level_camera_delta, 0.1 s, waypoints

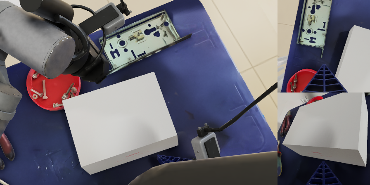R 45 820 103, -70 51 49, 71 48 52, 0. L -80 768 299, 31 91 27, 61 2 -79, 0. Camera 905, 0 96 28, 100 0 0

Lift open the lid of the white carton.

R500499499501500500500 L514514500494500507500
